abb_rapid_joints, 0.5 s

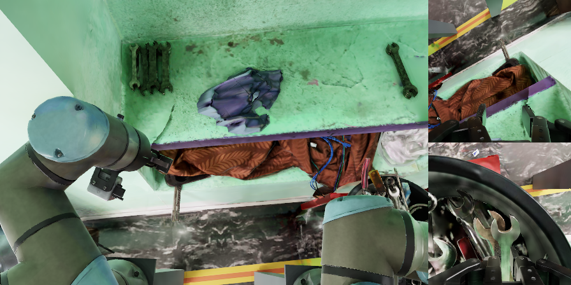R joints -9 -8 142 -224 -83 -96, 128 -494 -310, 13 0 -99, 4 100 1, 14. L joints 40 -135 148 -117 -83 -26, 281 152 153, 24 -10 -97, 37 93 0, 50. Camera 73 1 759, 38 3 -93, 4 -100 -1
T_ROB_R: MoveAbsJ [-9.3,-8.2,142.3,-223.7,-82.9,-96.5], vmax, fine, tool0;
T_ROB_R: g_MoveTo 14.0;
T_ROB_L: MoveAbsJ [40.0,-134.6,147.6,-116.8,-83.5,-26.5], vmax, fine, tool0;
T_ROB_L: g_MoveTo 49.7;

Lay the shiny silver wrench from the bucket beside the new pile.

T_ROB_R: MoveAbsJ [-3.7,-33.5,152.0,-209.2,-85.9,-92.8], vmax, fine, tool0;
T_ROB_R: g_MoveTo 0.0;
T_ROB_L: g_MoveTo 49.8;
